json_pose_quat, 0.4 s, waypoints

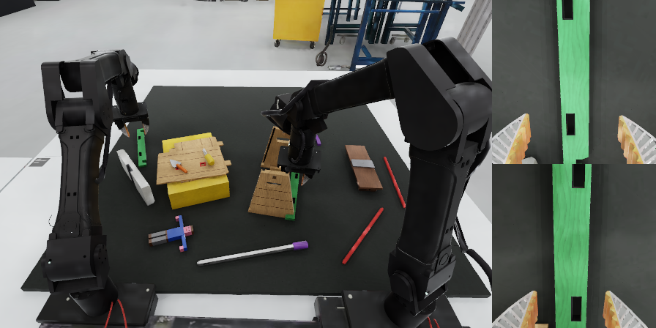R 312 -118 69, 13 -2 -99, -17 -99 0, 35. L 513 382 77, 14 7 -99, 35 -94 -2, 49. Camera -208 -4 563, 76 3 -65, 4 -100 0
{"right": {"position": [0.312, -0.118, 0.069], "rotation": [0.005, 0.994, -0.085, 0.066], "gripper": 0.035}, "left": {"position": [0.513, 0.382, 0.077], "rotation": [0.022, -0.982, -0.175, -0.073], "gripper": 0.049}}

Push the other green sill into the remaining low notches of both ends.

{"left": {"position": [0.511, 0.383, 0.063], "rotation": [0.015, -0.981, -0.180, -0.065], "gripper": 0.048}}
